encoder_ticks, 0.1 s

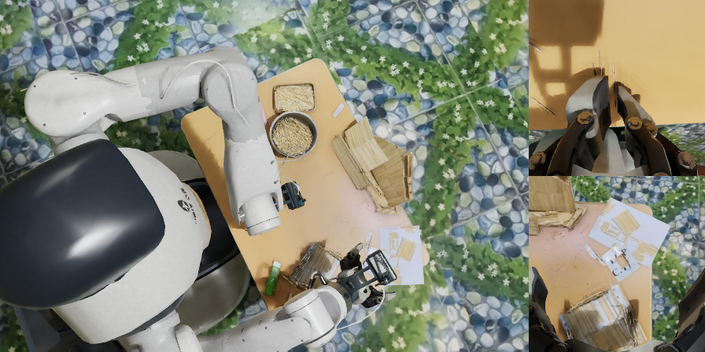R joints -99 -77 95 -126 -76 -4 66, 453 -254 169, 79 10 -60, 13 -99 0, 126. L joints 5 -97 40 -91 -97 46 10, 245 -31 14, -1 0 -100, 0 -100 0, 5. Camera 227 -128 1431, 5 14 -99, 92 -38 0
916,1168,3130,609,1182,2006,2801,126,2106,946,2499,1007,940,2574,2158,5

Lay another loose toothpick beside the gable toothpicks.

916,1168,3130,609,1182,2006,2801,126,2075,970,2500,962,919,2571,2179,4
